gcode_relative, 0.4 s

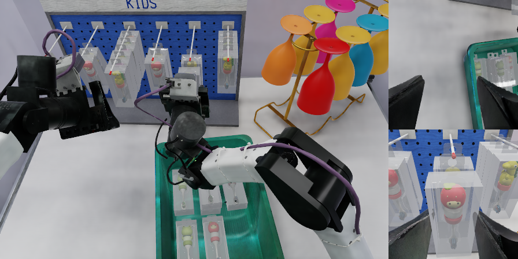R 450 41 236, 97 -10 23, -10 -100 1, 48. L 330 235 242, 72 -25 -65, -4 -95 32, 69. Camera -122 -4 751, 65 5 -76, 2 -100 -4

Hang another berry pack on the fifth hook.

T1 G91 G1 X0.6 Y-0.6 Z0.1 A0.0 B0.0 C0.0 S35.1
T2 G91 G1 X-0.1 Y0.0 Z0.8 A0.0 B-0.2 C0.0 S68.6
